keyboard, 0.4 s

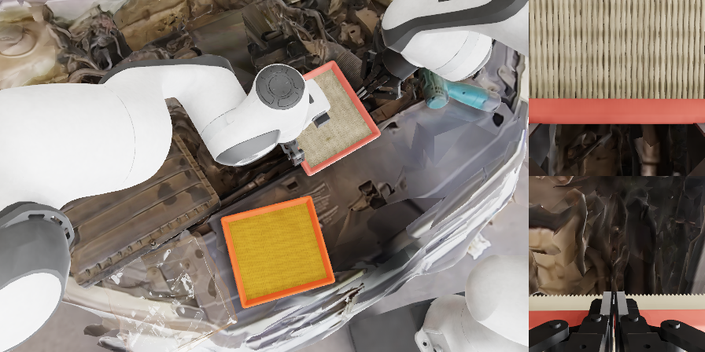R 225 765 546, -42 91 -1, 51 22 -83, 1. L 36 779 433, 5 96 28, 51 22 -83, 85. Camera 896, 0 92 40, 100 0 0

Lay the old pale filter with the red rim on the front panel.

R> d42 f5 s20 i1 j1 x1 L> d42 f5 s22 i1 j1
